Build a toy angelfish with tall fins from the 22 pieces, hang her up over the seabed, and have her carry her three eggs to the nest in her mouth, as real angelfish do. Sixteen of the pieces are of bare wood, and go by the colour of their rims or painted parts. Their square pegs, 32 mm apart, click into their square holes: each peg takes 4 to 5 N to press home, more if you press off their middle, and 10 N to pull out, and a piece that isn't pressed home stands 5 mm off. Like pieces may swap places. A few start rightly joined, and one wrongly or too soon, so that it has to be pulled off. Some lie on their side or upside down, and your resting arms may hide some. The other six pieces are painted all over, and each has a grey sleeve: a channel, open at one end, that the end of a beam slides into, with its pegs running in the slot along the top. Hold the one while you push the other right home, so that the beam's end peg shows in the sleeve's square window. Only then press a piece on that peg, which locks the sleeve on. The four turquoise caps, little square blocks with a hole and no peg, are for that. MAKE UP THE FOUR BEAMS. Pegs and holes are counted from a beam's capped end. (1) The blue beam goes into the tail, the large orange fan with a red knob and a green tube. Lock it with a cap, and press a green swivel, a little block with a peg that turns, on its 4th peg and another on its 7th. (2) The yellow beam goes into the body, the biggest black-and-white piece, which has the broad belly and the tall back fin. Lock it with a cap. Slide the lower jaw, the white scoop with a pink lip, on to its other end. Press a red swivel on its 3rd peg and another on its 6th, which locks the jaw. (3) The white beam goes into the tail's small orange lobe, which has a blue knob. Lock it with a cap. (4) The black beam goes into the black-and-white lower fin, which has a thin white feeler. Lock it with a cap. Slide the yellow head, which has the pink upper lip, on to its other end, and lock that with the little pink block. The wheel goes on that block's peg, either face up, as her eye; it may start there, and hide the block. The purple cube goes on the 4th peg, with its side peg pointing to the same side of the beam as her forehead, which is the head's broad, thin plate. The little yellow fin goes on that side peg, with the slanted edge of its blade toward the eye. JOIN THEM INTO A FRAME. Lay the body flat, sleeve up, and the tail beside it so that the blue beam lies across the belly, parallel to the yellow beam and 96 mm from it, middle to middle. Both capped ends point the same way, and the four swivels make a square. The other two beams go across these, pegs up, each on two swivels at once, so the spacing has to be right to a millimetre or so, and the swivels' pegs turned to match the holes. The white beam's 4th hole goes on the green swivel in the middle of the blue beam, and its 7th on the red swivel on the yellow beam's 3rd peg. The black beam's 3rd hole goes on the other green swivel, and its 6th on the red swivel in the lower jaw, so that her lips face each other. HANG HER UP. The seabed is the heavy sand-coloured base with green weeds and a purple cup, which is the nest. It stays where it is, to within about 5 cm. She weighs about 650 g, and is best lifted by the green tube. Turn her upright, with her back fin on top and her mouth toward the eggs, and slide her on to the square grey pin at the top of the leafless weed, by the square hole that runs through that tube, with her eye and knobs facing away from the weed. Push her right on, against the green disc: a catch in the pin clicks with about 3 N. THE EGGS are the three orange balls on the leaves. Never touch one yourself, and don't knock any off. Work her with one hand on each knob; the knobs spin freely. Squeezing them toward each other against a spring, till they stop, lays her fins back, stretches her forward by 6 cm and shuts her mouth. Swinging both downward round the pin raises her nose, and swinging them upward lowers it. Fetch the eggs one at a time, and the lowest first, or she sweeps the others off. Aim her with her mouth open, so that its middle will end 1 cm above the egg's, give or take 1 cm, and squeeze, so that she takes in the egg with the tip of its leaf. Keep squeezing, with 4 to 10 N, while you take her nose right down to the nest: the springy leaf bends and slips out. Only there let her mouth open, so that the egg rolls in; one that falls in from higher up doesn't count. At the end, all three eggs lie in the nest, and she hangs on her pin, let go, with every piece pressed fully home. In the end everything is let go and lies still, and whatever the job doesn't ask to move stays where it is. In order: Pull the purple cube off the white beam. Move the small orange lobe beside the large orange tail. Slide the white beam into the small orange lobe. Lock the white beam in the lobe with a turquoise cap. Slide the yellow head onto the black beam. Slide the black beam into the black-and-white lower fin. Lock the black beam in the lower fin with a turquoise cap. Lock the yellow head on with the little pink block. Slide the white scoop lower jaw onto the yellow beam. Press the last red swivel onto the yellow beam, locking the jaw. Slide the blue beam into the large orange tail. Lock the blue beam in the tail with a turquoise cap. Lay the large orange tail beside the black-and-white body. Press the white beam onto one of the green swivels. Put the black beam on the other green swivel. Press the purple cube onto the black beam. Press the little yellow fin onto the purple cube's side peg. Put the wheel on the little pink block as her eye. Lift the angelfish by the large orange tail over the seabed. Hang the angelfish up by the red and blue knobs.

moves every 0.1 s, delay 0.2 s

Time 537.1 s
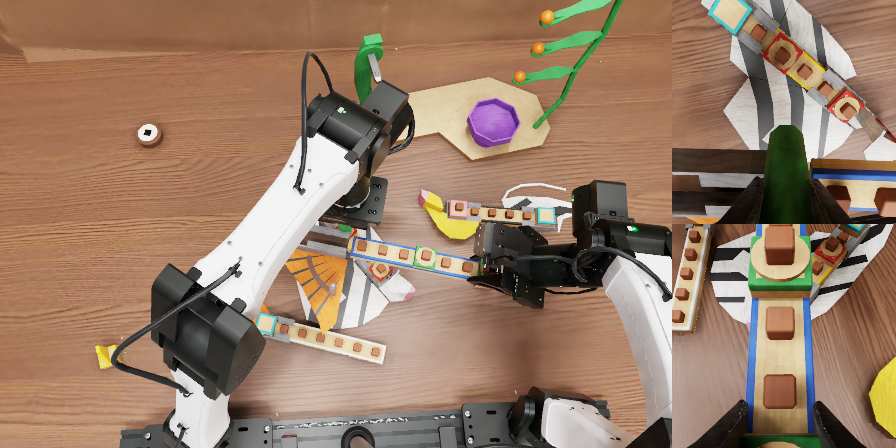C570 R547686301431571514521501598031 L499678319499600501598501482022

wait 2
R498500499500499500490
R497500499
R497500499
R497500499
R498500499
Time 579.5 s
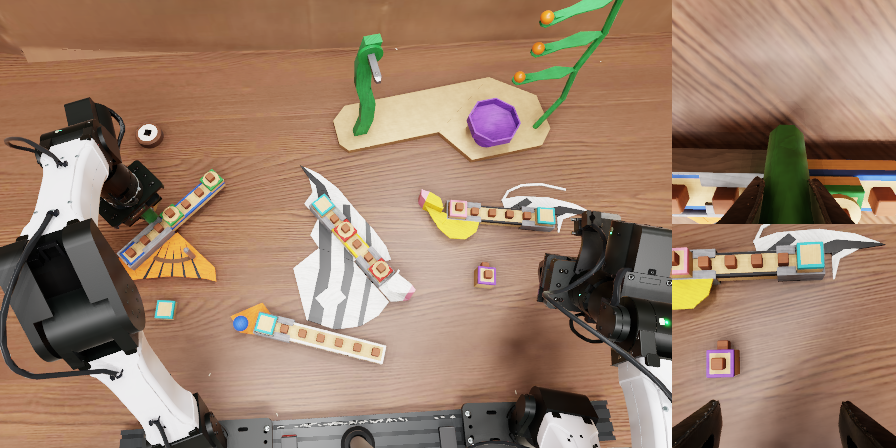C570 R578683301505587549599501487058 L411708335497600504567499575022

R499498501 L503517494495500499490
R499498501 L503516495495501498490
L503516495495501498490
R499498501 L503516495495501498490
L503516495495501498490
L503516495495501498490
L503513496496501499490
L503507497
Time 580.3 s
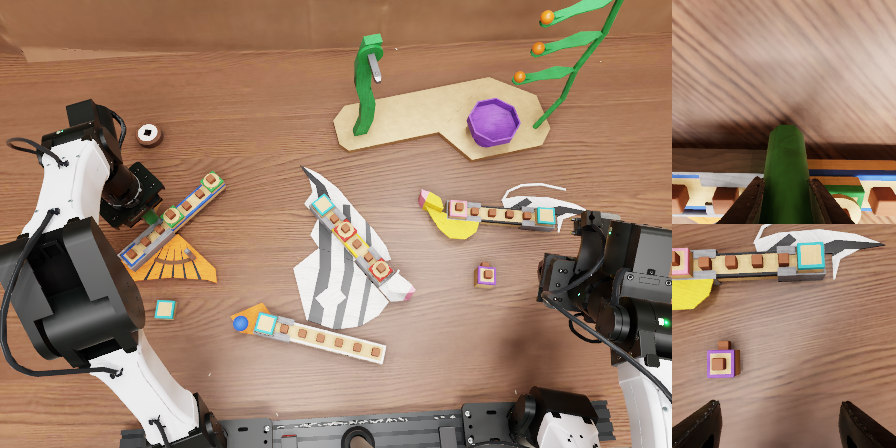C570 R578683301505587549599501487058 L411710334497600502567500575022

L502503498
L502502498
L502502498
L502502498
L502502498
L502502498
L502502498
L502502498
L502502498
L501502498
L501502498
L501502498499500500527
L500502498499500500527
L500501499499500500521
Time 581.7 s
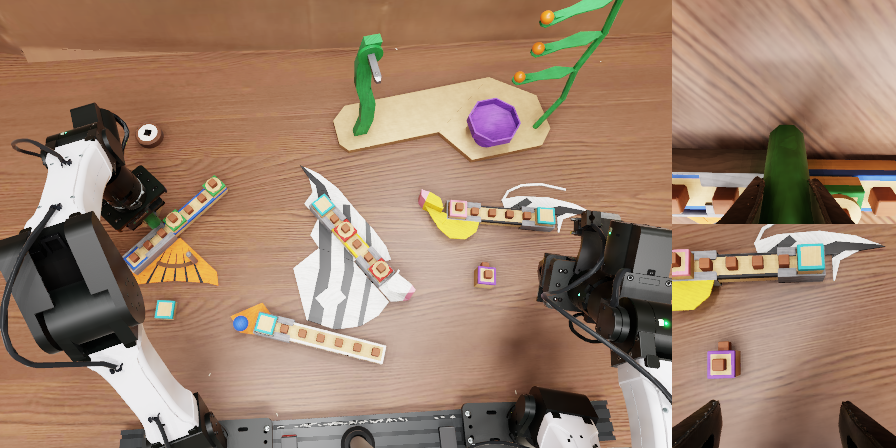C570 R578683301505587549599501488058 L411712333498600500567501575027

hold
L500499502
L500499503
L500499503
L500499503
L500499503
L500499503
L500499503
L499499503
L499499503
L499499503
L500499503
L500499503
L500499503
L500499503
L500499503
L499499503
L498476506503501500500
L498452508505503501500
